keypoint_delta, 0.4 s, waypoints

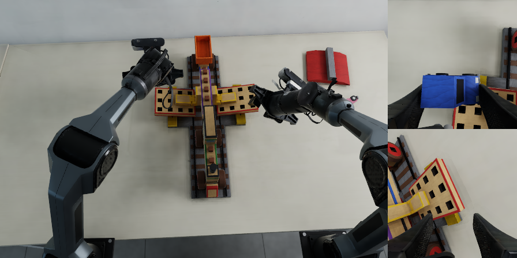R 194 747 430, -36 85 39, 78 50 -37, 58. L -126 708 510, -17 87 47, 98 12 14, 72. Camera 827, 0 90 43, 100 0 0

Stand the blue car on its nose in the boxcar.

R500500500497498502504502498 L517494457465493496544499517
